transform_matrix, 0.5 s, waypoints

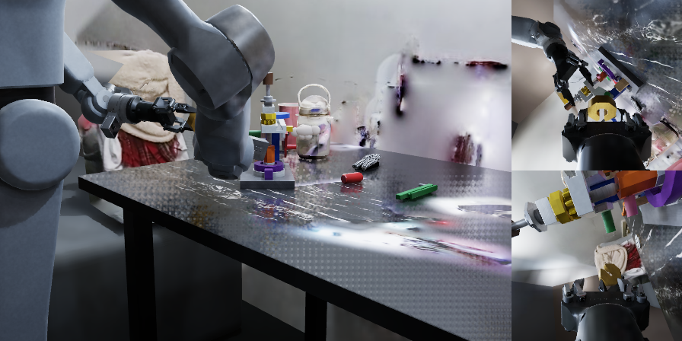R 447 63 145, 45 89 9, -22 20 -95, 68. L 465 132 130, 45 -89 -8, 56 36 -75, 54. Camera -278 -1018 304, 61 76 -22, 78 -62 0
right matrix: 0.864 -0.223 0.451 0.447 -0.411 0.205 0.889 0.063 -0.291 -0.953 0.085 0.145; gripper: 0.068
left matrix: -0.693 0.560 0.454 0.465 -0.293 0.357 -0.887 0.132 -0.659 -0.748 -0.083 0.130; gripper: 0.054

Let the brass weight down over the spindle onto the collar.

right matrix: 0.864 -0.223 0.452 0.447 -0.411 0.205 0.888 0.063 -0.290 -0.953 0.085 0.145; gripper: 0.069
left matrix: -0.704 0.542 0.458 0.470 -0.385 0.251 -0.888 0.118 -0.597 -0.802 0.031 0.143; gripper: 0.013
